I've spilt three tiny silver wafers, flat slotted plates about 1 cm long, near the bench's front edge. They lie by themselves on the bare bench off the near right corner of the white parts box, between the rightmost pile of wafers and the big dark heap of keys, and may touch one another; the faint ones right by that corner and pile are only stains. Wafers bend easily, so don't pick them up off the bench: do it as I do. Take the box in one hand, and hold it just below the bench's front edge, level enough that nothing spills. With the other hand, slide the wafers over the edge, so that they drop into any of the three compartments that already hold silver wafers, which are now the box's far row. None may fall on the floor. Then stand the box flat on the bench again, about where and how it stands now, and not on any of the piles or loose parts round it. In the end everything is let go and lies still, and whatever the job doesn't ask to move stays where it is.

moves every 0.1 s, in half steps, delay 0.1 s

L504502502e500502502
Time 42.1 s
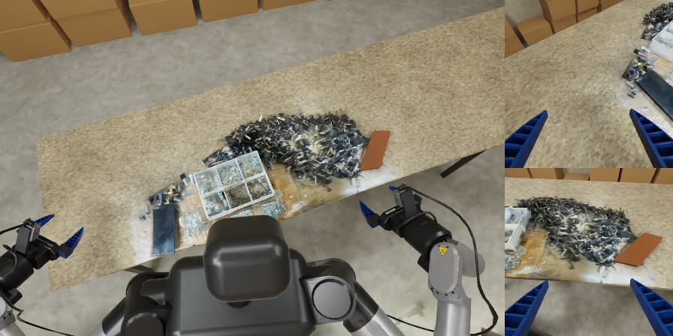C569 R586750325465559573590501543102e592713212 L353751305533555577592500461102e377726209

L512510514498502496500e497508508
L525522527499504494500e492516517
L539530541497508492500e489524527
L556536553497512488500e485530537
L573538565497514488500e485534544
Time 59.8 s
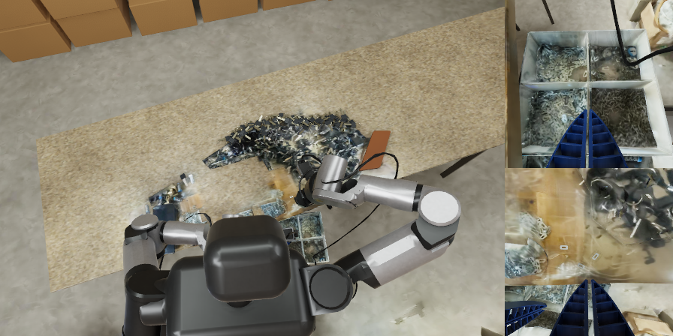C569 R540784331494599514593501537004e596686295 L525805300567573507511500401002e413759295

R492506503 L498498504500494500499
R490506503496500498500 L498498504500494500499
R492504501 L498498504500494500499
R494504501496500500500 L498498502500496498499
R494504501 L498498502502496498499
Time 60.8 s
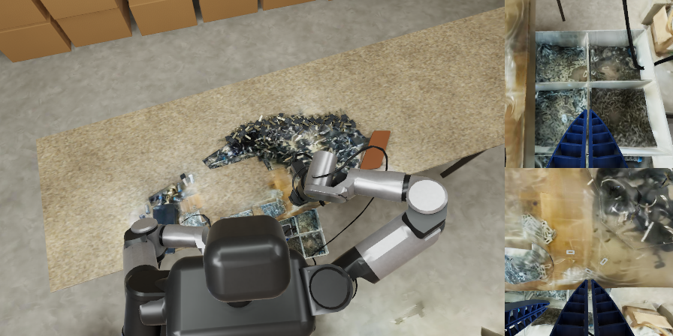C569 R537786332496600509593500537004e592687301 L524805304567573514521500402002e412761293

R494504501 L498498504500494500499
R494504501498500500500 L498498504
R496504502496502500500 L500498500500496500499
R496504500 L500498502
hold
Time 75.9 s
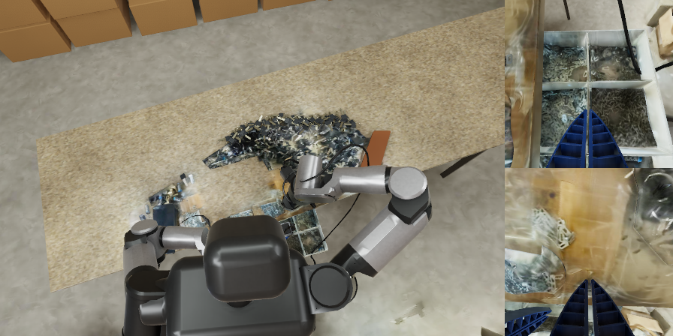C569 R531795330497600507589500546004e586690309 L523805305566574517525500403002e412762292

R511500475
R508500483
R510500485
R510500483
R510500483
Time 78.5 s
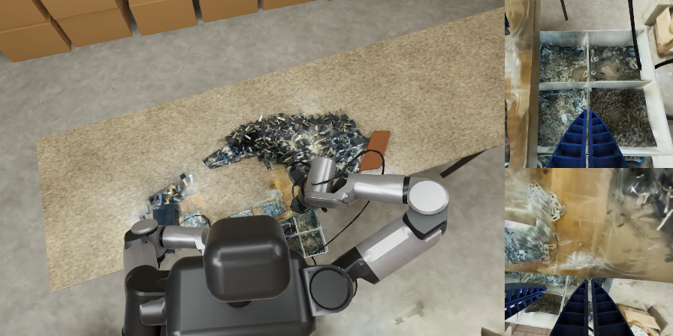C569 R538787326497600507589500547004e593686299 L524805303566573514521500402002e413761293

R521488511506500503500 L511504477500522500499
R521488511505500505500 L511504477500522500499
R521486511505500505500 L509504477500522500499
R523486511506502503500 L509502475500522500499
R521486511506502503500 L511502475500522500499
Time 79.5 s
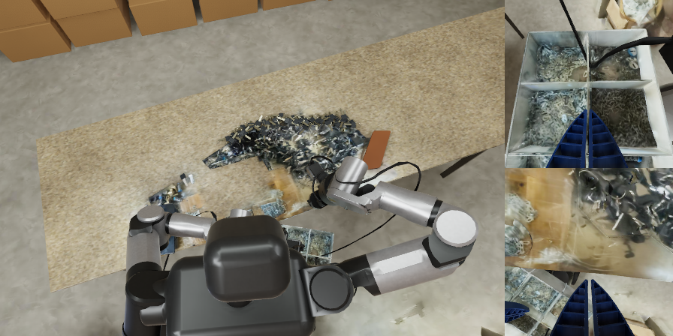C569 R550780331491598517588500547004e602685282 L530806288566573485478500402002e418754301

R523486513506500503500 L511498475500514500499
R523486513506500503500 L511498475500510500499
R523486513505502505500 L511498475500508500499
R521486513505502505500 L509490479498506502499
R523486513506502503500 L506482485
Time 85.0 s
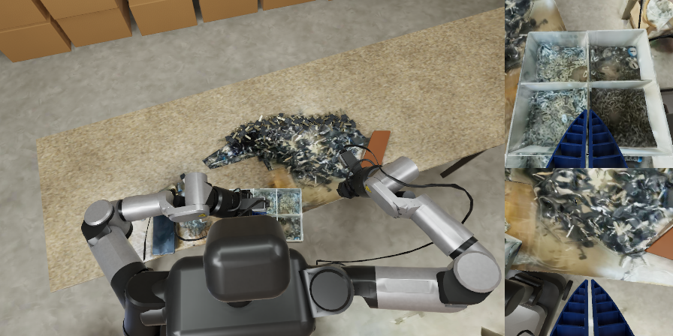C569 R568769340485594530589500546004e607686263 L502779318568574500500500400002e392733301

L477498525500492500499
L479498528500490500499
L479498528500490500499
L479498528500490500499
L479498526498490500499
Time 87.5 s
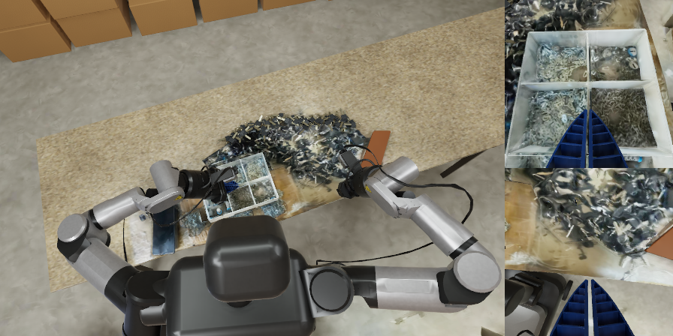C569 R568769340485594530589500546004e607686263 L478779343564574521532500405002e380728291

L486506516
L488506515500496500499
L490502513
L493506509
L493508507500496500499
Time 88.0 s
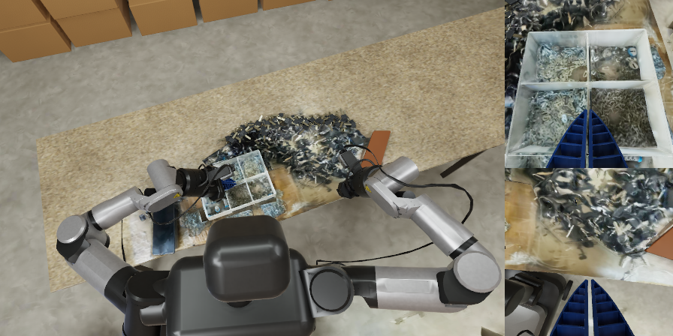C569 R568769340485594530589500546004e607686263 L476781346564573523534500406002e379729290

L493510505
L495510505
L496510503
L495508505
L495506505
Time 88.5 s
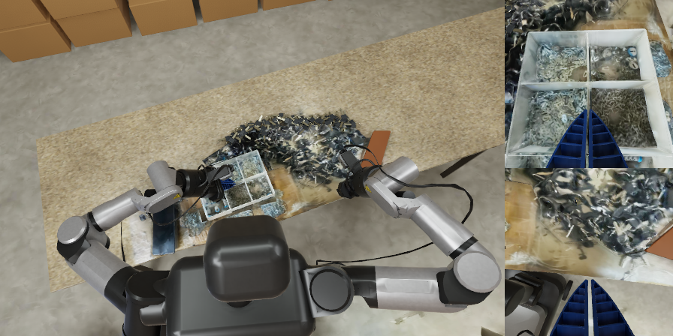C569 R568769340485594530589500546004e607686263 L475783346564573524535500406002e379730290

L497506506
L498508504500496500499
L496508503
L498504502
L498504502
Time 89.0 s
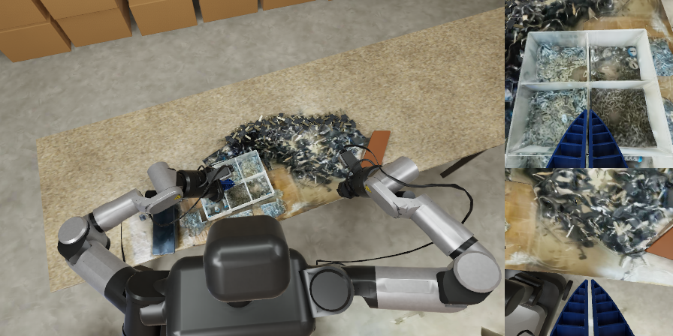C569 R568769340485594530589500546004e607686263 L475785347563574525536500407002e379731289

L498506504
L498508504
L498508504
L498506504
L498506502
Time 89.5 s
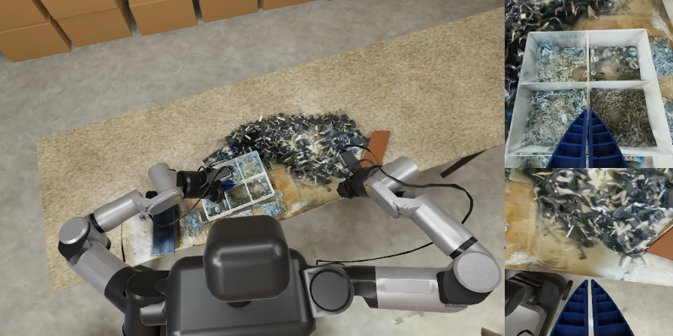C569 R568769340485594530589500546004e607686263 L475786347563573525536500407002e379731289

L496506502
L496504502
L496504502
L496506502
L496506502
L496504502
L494504501
L494506501
L494506501
L494504501
L494504501
L496504502
L496504502
L494506501498500500533
L494506501498500500533
L494506501498498502523
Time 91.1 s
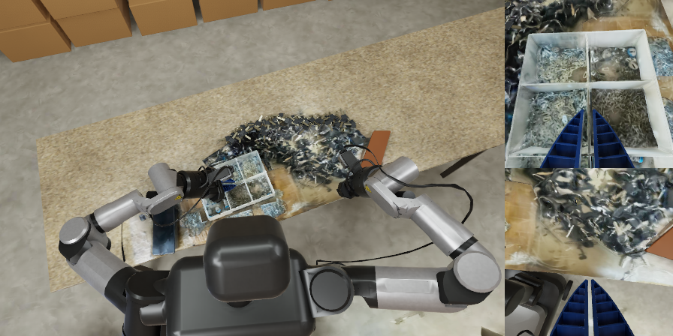C569 R568769340485594530589500546004e607686263 L475786347564573525536500407020e379731289

L494504499
L494506499
L494506499
L494506501
L490484499
L488460499
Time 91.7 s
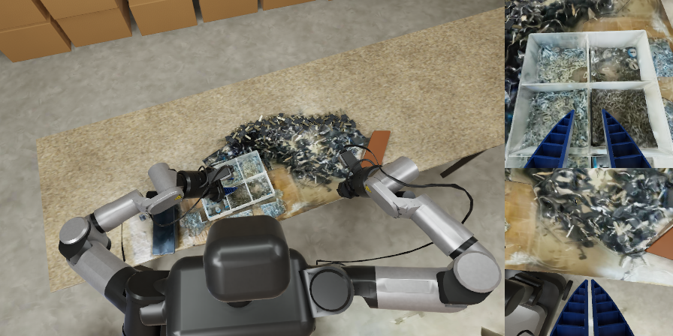C569 R568769340485594530589500546004e607686263 L475786347564573525536500407033e379730289

L467428492
L444412483
L457446493
L484486500
L494506497
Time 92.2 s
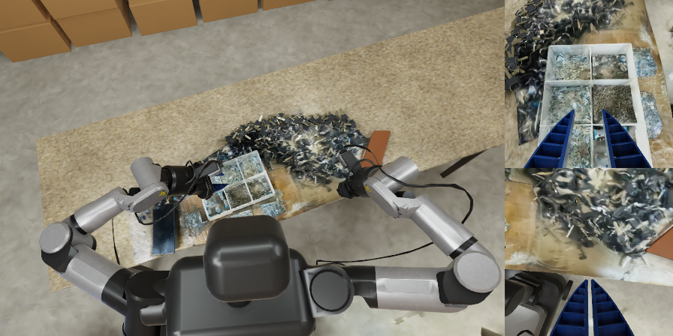C569 R568769340485594530589500546004e607686263 L469770345564573525536501407033e374721285

L494506497
L494506497
L494506497
L494506497
L494506499
L496504500
L498504500
L498504500
L498504500
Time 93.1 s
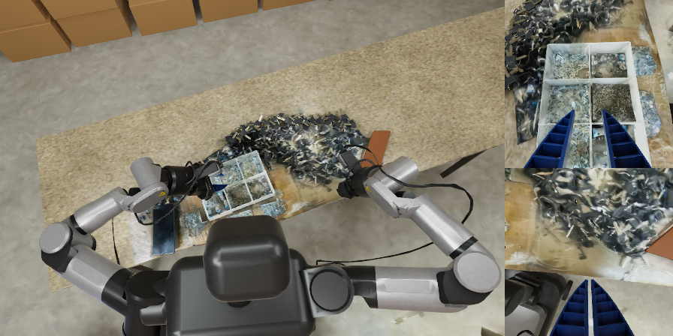C569 R568769340485594530589500546004e607686263 L468770345564573525536500407033e374721285

hold
hold
hold
hold
hold
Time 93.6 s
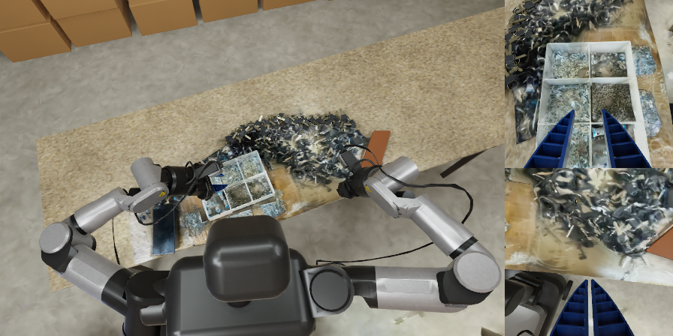C569 R568769340485594530589500546004e607686263 L468771345564573525536500407033e374721285

hold
hold
hold
hold
hold
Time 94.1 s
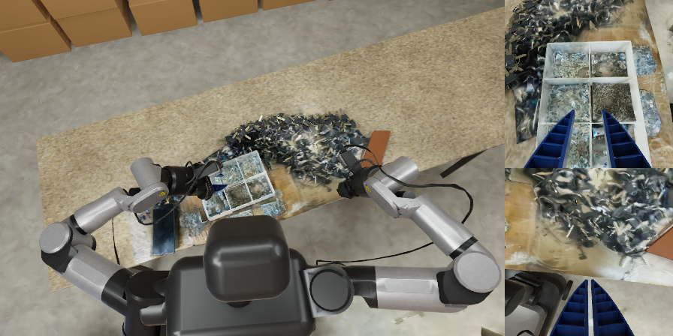C569 R568769340485594530589500546004e607686263 L468771345563573525536500407033e374721285

done
